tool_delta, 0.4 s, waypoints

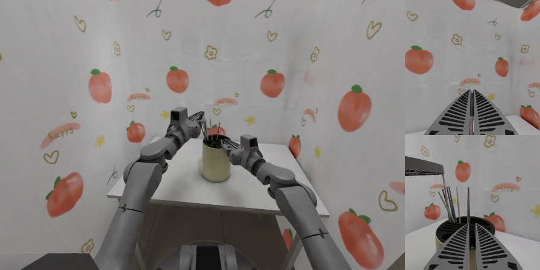R 105 387 678, -40 10 91, 91 0 40, 10. L 0 255 702, 42 -9 90, 90 -5 -43, 3. Base. Camera 594, 0 46 89, 100 0 0

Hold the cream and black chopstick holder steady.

R500500500500500500499 L504499500500501500497
